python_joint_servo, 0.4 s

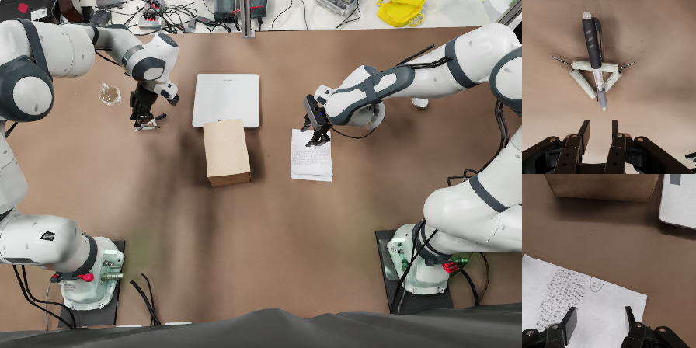R joints -18 30 48 -139 18 166 -98, 409 -201 40, -9 44 -89, 98 22 1, 61. L joints -4 35 -20 -105 34 102 17, 492 436 65, -31 54 -78, -87 -50 0, 31. Camera -150 -2 1039, 38 -2 -92, -4 -100 1
right.servo_j([-0.322, 0.517, 0.841, -2.429, 0.319, 2.892, -1.703])
right.gripper.move(0.061)
left.servo_j([-0.073, 0.611, -0.349, -1.841, 0.595, 1.780, 0.303])
left.gripper.move(0.031)

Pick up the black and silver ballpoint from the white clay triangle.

right.servo_j([-0.326, 0.513, 0.842, -2.432, 0.321, 2.888, -1.704])
left.servo_j([-0.071, 0.632, -0.343, -1.833, 0.589, 1.787, 0.285])
